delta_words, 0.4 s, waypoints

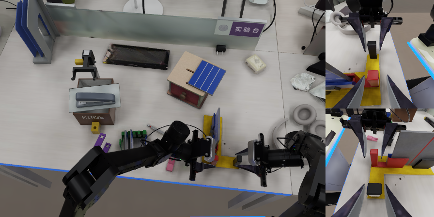R 252 903 252, -84 53 10, 11 0 99, 38. L 163 901 253, 89 45 -12, -12 -1 -99, 42. Camera 953, -1 90 44, 100 1 0

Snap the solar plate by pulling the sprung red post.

R right 0 tipaway 0 close 38 L right 7 away 3 ccw 1
